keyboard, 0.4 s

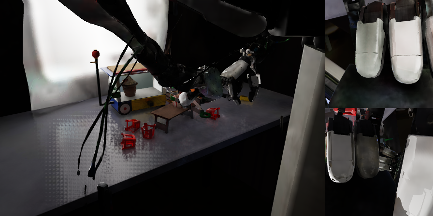R 305 357 929, 25 67 -70, 97 -17 19, 33, tips 41 100 68, 43 40 74, 27 74 5, 41 73 -7, 56 69 -19. L 98 313 797, -9 96 26, 94 -1 34, 38, tips 34 -105 74, 36 -42 78, 19 -74 13, 33 -75 -3, 47 -74 -14. Camera 412, 0 38 92, 100 0 0

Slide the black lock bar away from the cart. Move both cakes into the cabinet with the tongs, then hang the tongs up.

R> z6 L> f6 x17 thumb 1 4 -1 index 0 -2 -1
